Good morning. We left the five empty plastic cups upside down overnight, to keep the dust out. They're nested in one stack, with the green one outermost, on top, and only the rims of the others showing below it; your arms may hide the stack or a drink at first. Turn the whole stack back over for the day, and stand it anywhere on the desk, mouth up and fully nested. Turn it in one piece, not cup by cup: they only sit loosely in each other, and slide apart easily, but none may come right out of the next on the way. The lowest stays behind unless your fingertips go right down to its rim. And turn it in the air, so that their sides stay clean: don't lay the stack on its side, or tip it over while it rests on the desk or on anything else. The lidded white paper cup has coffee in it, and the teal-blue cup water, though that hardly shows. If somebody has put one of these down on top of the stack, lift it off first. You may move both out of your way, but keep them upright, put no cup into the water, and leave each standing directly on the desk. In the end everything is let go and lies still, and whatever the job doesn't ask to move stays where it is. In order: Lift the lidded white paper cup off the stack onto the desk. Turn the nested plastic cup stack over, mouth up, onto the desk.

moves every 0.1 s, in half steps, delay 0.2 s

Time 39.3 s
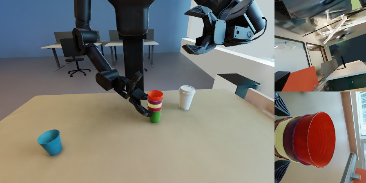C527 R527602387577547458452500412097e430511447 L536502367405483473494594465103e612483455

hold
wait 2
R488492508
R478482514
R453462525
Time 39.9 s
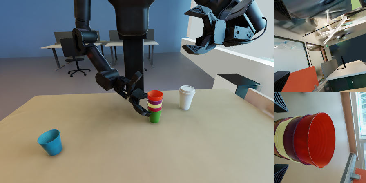C527 R527602387578547458452500412103e429511448 L536502367405483473494594465103e612483455

R435446535
R425440542
R427440544
R443452535
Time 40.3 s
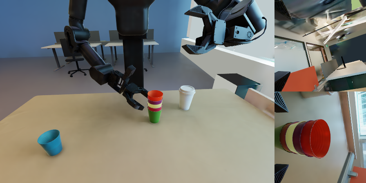C527 R517594392577547458452500412103e415507455 L536502367405483473494594465103e612483455

R457466525
R480482512
R492494504
hold
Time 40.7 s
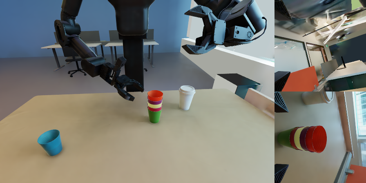C527 R507585398578547458452500412103e402501460 L536502367405483473494594465103e612483455

hold
hold
hold
hold
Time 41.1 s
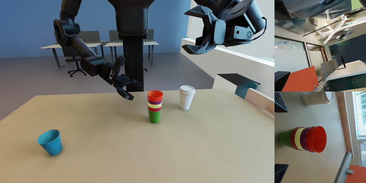C527 R506585398578547458452500412103e401500461 L536502367405483473494594465103e612483455

hold
hold
hold
hold
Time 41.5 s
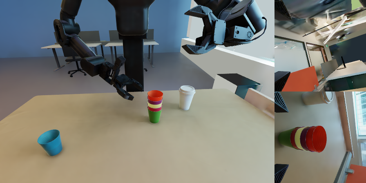C527 R506585398578547458452500412103e401500461 L536502367405483473494594465103e612483455

hold
hold
hold
hold
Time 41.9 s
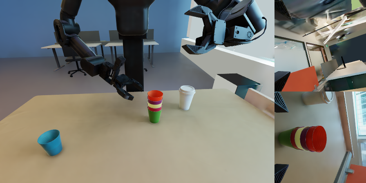C527 R506585398578547458452500412103e401500461 L536502367405483473494594465103e612483455

hold
hold
hold
hold
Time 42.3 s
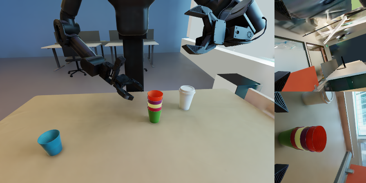C527 R506585398578547458452500412103e401500461 L536502367405483473494594465103e612483455

done
